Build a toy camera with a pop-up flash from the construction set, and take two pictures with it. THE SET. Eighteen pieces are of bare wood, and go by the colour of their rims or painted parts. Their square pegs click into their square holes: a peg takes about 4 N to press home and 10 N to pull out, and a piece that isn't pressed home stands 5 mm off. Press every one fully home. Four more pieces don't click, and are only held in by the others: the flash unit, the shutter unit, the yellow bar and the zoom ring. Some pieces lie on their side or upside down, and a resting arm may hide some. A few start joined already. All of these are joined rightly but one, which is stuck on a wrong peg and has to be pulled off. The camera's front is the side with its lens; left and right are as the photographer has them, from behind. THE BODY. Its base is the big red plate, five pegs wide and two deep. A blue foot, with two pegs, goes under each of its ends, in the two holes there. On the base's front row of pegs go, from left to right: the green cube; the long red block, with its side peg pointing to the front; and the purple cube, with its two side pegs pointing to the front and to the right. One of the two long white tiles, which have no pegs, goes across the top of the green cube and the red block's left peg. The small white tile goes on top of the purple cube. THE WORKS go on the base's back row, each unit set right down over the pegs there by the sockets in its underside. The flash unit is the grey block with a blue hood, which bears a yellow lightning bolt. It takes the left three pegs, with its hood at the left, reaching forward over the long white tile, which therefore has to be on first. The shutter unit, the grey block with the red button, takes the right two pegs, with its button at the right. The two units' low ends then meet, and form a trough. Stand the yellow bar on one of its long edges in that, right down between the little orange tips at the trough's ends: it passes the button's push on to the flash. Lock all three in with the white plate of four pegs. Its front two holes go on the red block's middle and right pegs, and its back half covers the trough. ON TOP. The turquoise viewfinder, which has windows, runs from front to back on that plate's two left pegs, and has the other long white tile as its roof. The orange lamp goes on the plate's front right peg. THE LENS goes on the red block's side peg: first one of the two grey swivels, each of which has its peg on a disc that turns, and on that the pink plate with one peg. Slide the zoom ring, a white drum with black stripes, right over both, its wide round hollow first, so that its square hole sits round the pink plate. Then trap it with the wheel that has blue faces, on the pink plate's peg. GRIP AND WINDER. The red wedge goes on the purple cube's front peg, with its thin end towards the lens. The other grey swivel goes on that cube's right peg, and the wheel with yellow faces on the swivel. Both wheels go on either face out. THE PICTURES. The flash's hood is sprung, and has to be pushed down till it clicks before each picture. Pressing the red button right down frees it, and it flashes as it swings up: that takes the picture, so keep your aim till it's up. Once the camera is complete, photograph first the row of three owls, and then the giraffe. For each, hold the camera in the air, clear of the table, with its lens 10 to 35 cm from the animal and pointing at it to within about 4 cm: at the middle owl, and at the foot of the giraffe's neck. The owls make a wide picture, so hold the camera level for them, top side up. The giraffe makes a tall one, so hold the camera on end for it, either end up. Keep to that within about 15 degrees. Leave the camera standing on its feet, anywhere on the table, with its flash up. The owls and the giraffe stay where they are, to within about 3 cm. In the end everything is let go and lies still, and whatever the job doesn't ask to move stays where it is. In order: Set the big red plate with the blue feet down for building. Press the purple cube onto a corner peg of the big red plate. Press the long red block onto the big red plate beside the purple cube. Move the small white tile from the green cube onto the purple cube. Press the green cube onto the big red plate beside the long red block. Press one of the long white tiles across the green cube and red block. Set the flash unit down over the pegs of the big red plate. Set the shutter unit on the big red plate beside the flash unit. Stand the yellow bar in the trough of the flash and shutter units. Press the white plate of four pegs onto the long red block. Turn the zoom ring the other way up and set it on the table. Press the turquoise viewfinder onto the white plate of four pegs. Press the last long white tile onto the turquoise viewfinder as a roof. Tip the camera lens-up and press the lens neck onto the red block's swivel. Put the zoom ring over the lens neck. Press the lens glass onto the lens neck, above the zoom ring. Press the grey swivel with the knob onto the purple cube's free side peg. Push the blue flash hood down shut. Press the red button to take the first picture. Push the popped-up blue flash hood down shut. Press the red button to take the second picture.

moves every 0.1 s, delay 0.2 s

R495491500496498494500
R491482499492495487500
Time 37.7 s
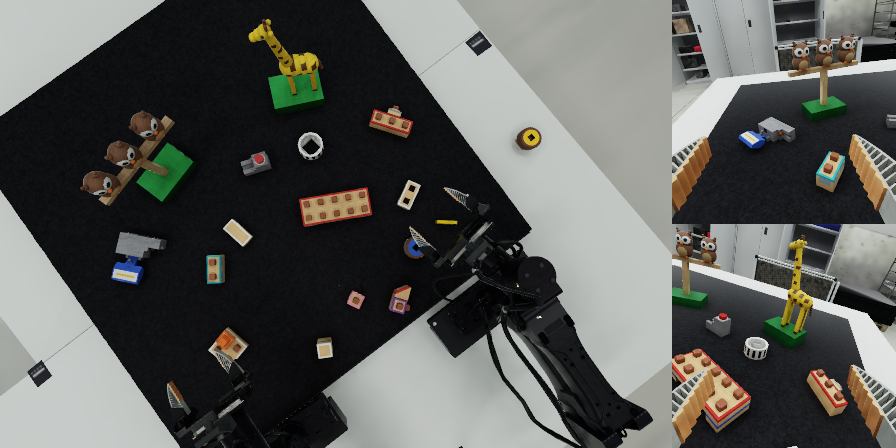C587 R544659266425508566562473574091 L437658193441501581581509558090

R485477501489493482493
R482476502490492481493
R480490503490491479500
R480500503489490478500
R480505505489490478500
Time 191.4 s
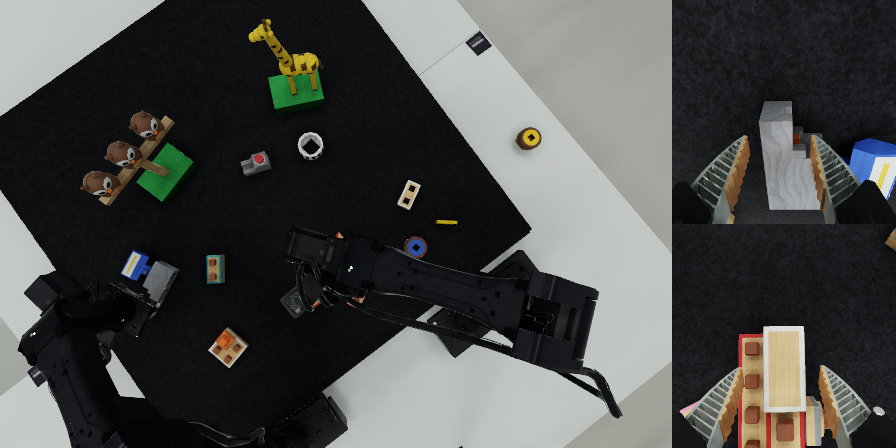C587 R486682229461585464434502575051 L397695217501600501412500547040

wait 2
L500503499
L500506499
L500509500499500500500
L499509501
L499510501
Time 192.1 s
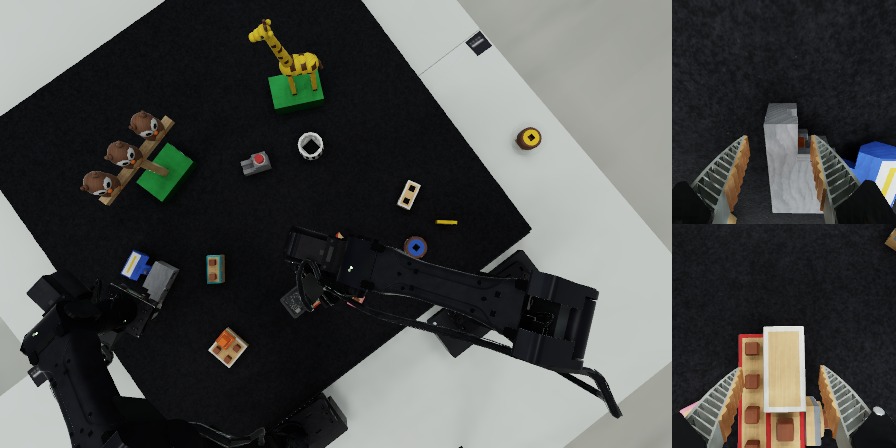C587 R486682229461585464434502575051 L397695217502600501412501547040

L499513501
L500511501
L499509502
L500508501
L500508501
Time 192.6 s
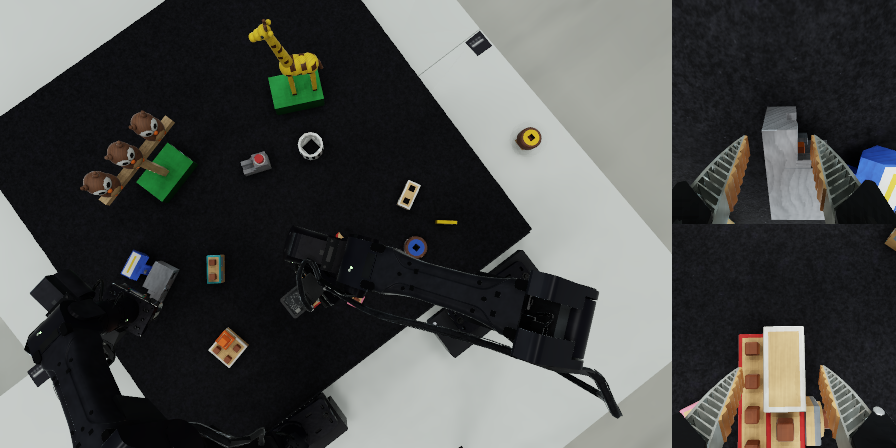C587 R486682229461585464434502575051 L397697217501600501412500547040

L501508500
L501508500
L501508500
L501507500
L501507500
L501507500
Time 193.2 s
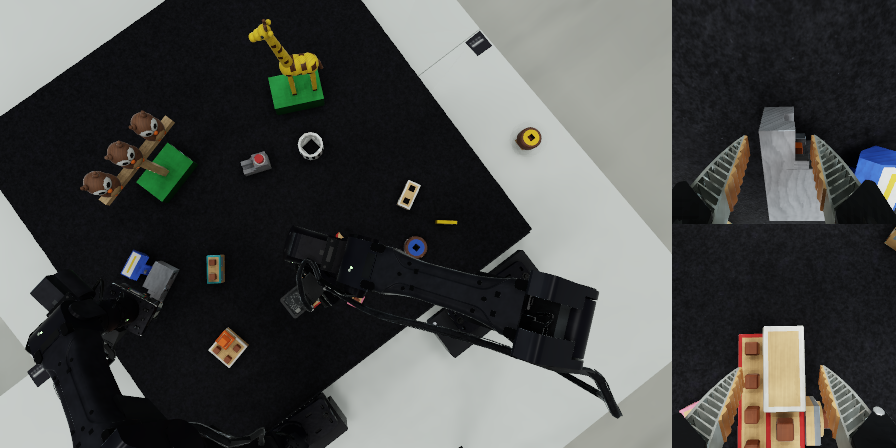C587 R486682229461585464434502575051 L397697217501600502412500547040

L501505500
L501503500
hold
hold
hold
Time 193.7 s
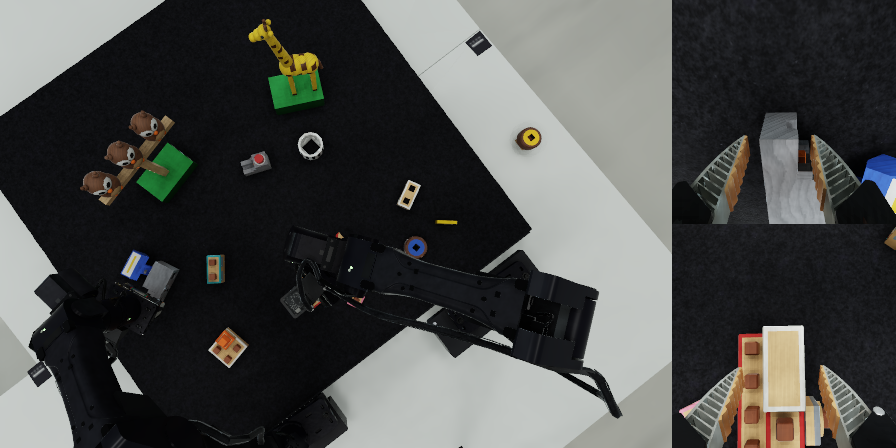C587 R486682229461585464434502575051 L397699217502600501412501547040

R506489507496497500500 L499499500500500501460
R513477513493495499500 L499499500500500501460
R517470516490493499500 L499499500500500501479
R524469514484491500533 L500499500500500501479
R531472510479488501533 L500499500500500501479
R527483502481490500517
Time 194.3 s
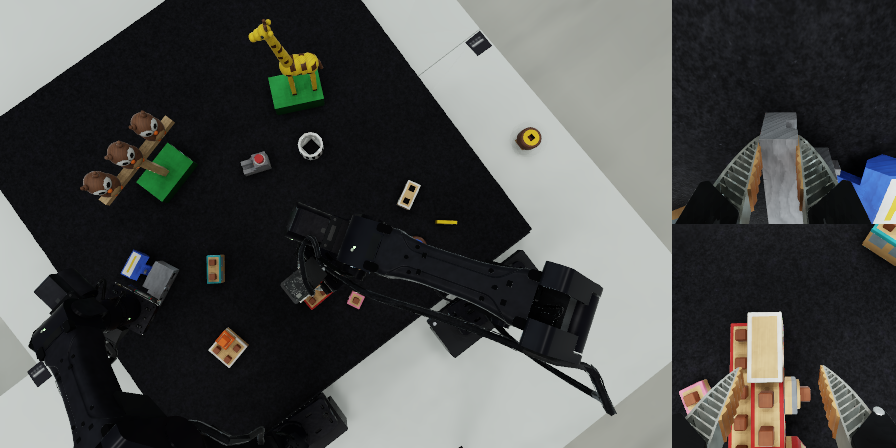C587 R487675236460583461434504575059 L397699217502600501411501546021

R525482500480491503500 L499489499
R523478500477492506500 L499479499
R520473505476495511500 L508468504501507499490
R517472511475498513500 L518458509503515498490
R513477501480498511500 L517460510504515498490
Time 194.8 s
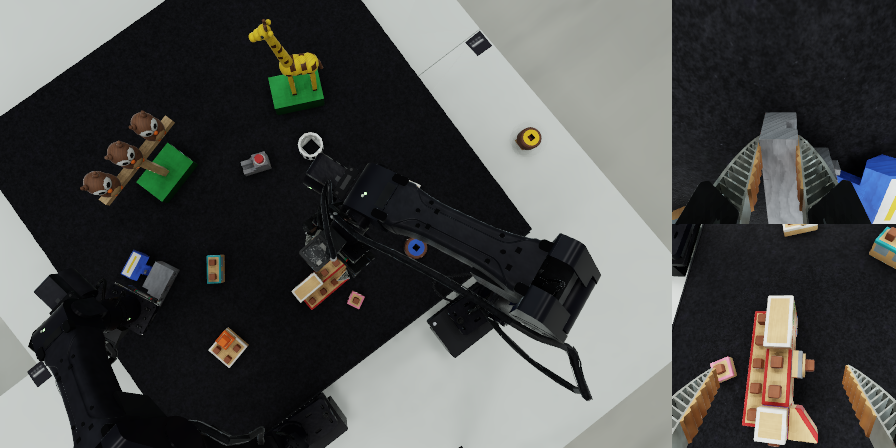C587 R494668244461572443429516569084 L397698217502600500411502546021

R509477500480500512500 L524460513505520498490
R508476501479502513500 L527461514507523497490
R504484497479504511500 L532463515508527496490
R502493493479506508500 L535463515509529495490
R500496487484504505500 L537467513510529495490
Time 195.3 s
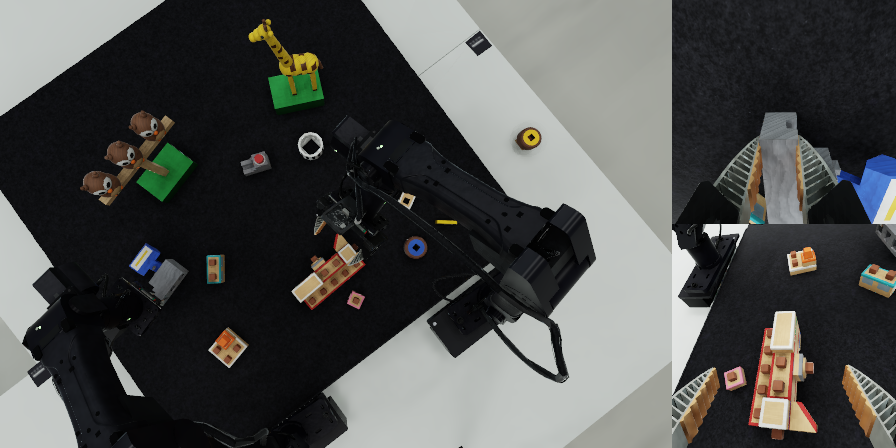C587 R499663251451553431428520567084 L404691219505600500422504562021

R500497487488502503500 L538471511509529495490
R499496492493501503500 L540475509509530494490
R500497492494500502500 L540476509510530494490
R501498492494500501500 L540478509510530494490
R501498492495500500500 L540477508511530494490
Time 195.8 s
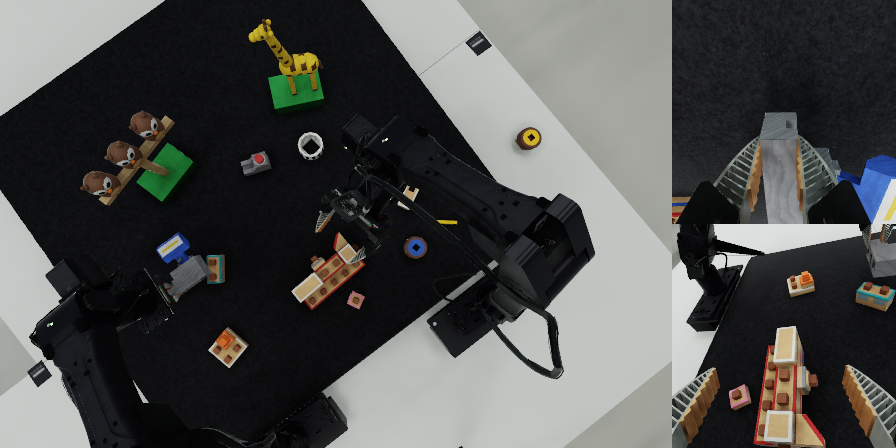C587 R499662250445542428430524567084 L416684223511599504447502585021

R501499493495500500500 L539477508511530495490
R501499495497500499500 L540478507512530494490
R501499497 L540479506512529494490
R502500498 L540480505512529494490
R502500498 L541480505513529494490
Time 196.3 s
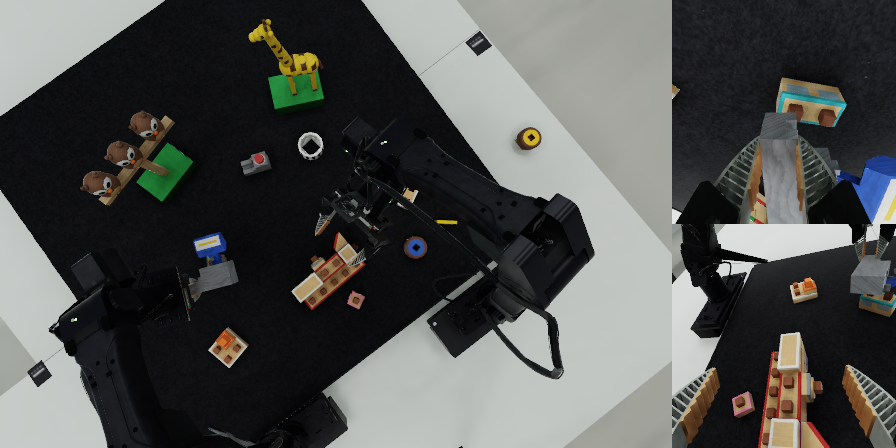C587 R499661249444538426430525567084 L429682225520598507478497598021

L541479505513529494490
L541479504514529494490
L541479504515529494490
L542480503515529494490
L541480505515529494490
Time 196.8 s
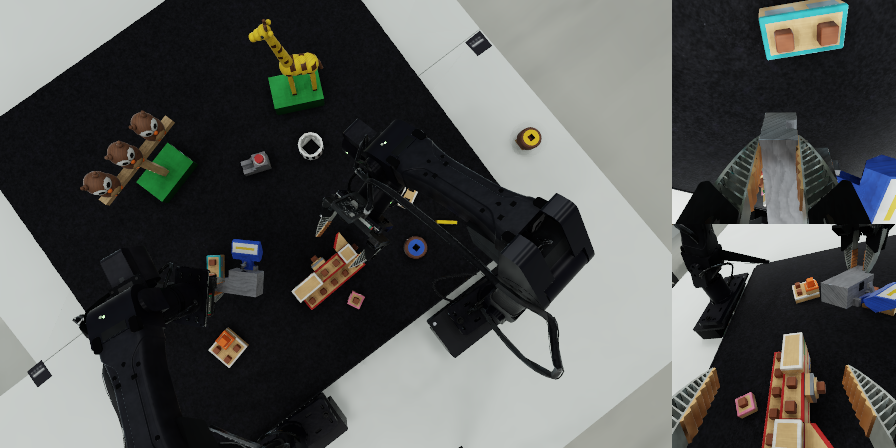C587 R499662249444538426430526566084 L442679226528596508511488599021

L542480506516528494490
L543480507516528493490
L531481505513520494490
L529480508513518494490
L527481508512515495490
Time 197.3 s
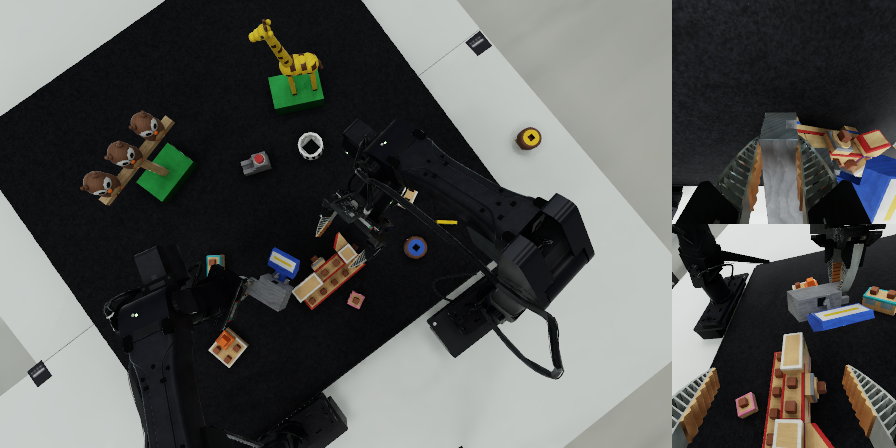C587 R499662248445538426430527566084 L456677226536593508541477588021

L528481508512515495490
L527481507511513495490
L522481509510510495490
L518482509508507496490
L516482510508506496490
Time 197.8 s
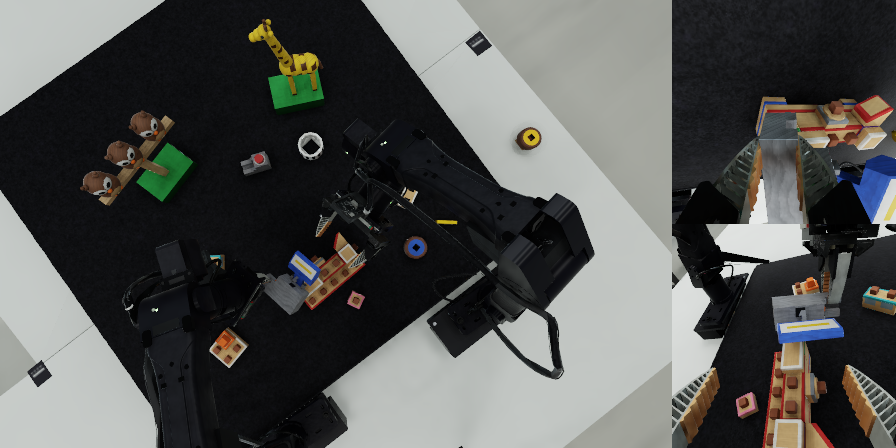C587 R499662248445538426430527566084 L464676228540591508554470578021

L515482511508505496490
L514481512508504496490
L513481513508504496490
L512481512508504496490
L510482511507503496490
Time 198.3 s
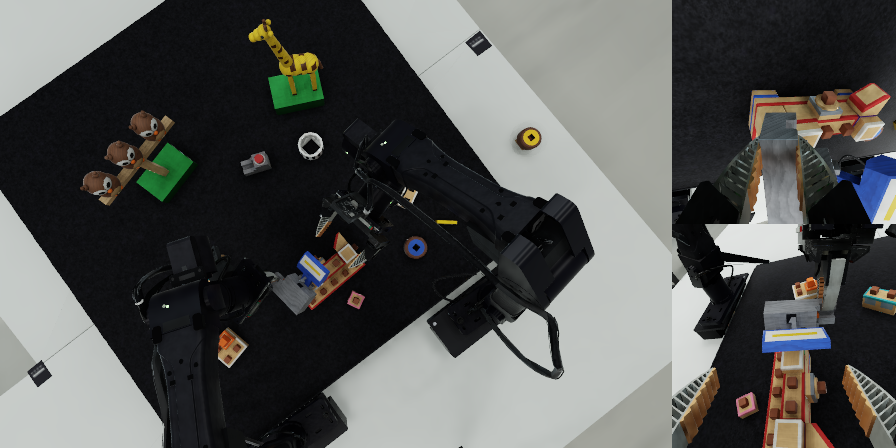C587 R499662248444538426430527566084 L468675229541591507558468575021

L508484509506502496490
L507485508506502496490
L507486507506502496490
L507486507505502496490
L506487506505502497490
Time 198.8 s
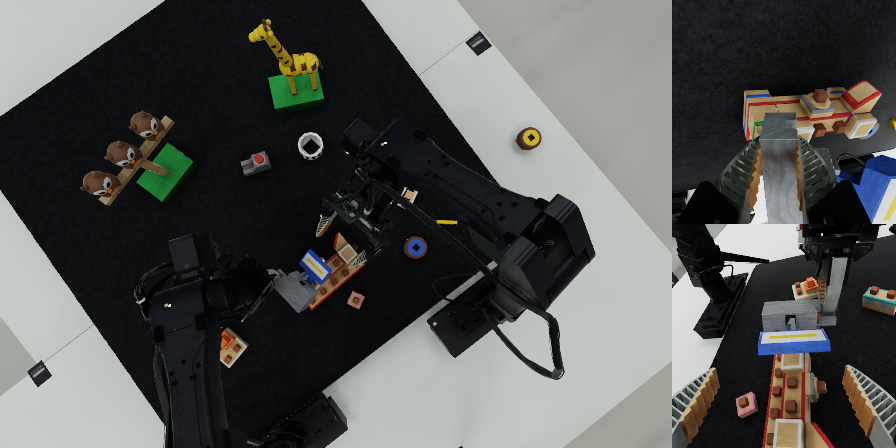C587 R499661248445538426430527566084 L468674230542591508558466574021

L505490503503501498490
L504495499
L502497498
L500497499
L500498499
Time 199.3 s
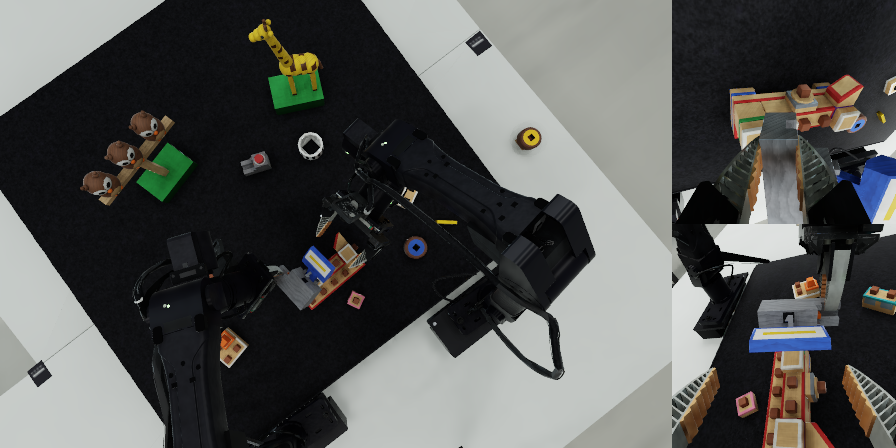C587 R499661248445538426430527566084 L470672232545589511558462572021

hold
hold
hold
hold
hold
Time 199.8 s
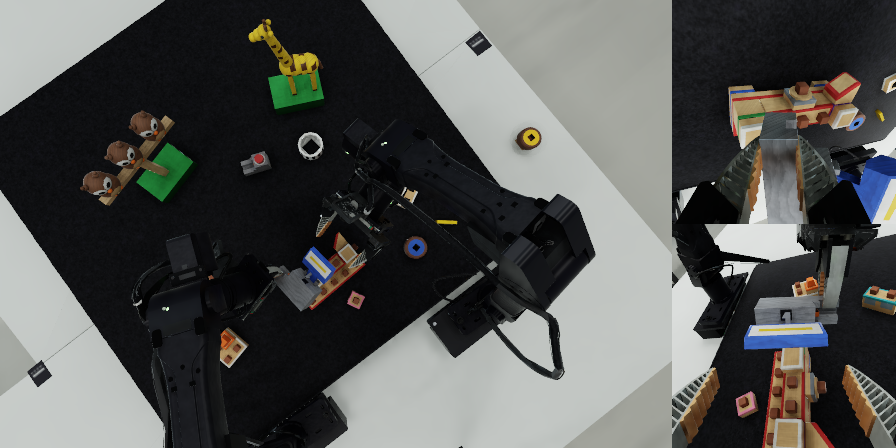C587 R499661248445538426430527566084 L470671232545589512558461572021

R490506491500500501500
R480512482501499501500
R473515476
R471513480502501504500
R473510487502503504500
R479504497501504505500
R480501499501503505500
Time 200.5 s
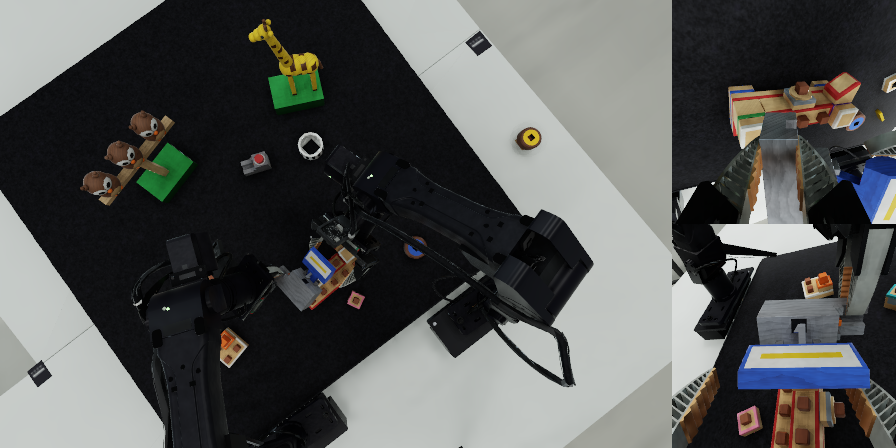C587 R494667238448540424428529564084 L470671232545589512558461572021

R482501499501503505500
R484502495500502504500
R486501495500501504500
R486499497501501504500
R487499498501501504500
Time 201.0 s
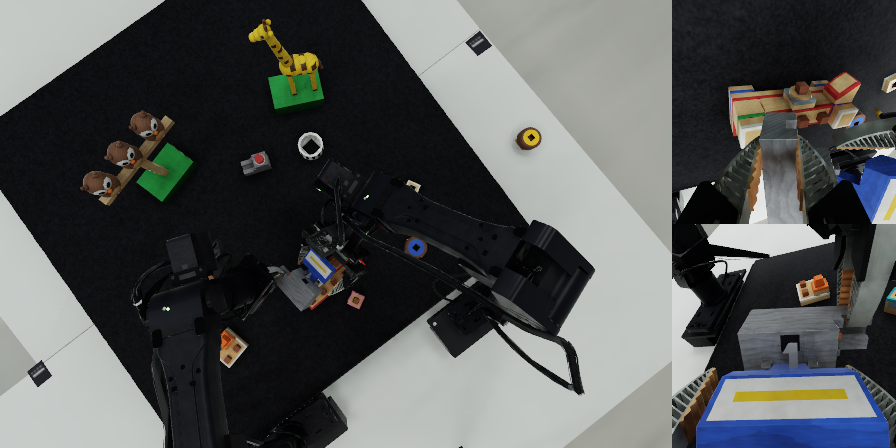C587 R489670235447540425430528565084 L470671232545589512558461572021

R489500497501501504500
R489501497501501504500
R490500499501501504500
R491498502502501504500
R493497503502501504500
